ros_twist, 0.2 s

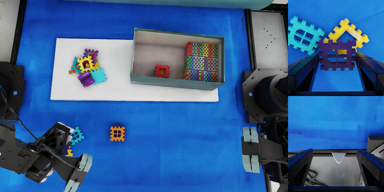R -162 -345 125, 0 -2 -100, 100 -1 0, 58. L -175 231 39, 2 2 -100, -90 44 0, 47. Camera -130 10 655, 20 -5 -98, 1 -100 6

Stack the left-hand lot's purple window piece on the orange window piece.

right_twist: {linear: {x: 0.000, y: 0.000, z: 0.000}, angular: {x: 0.00, y: 0.00, z: 0.00}}
right_gripper: {position: 0.058}
left_twist: {linear: {x: 0.002, y: 0.002, z: -0.004}, angular: {x: 0.03, y: 0.01, z: 0.03}}
left_gripper: {position: 0.040}
